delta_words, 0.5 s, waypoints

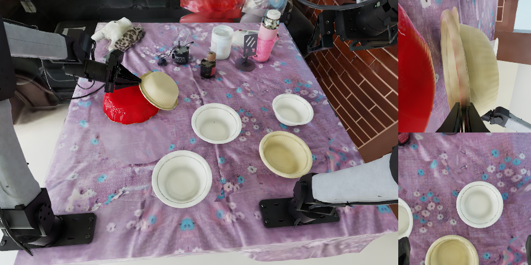R 305 253 406, -6 87 48, 99 1 11, 98. L -180 465 501, 91 39 11, 39 -92 7, 6. Camera 561, 4 83 55, 100 -5 0

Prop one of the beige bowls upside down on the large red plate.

R right 0 L right 2 down 2 near 3 cw 1 tipright 2 open 46
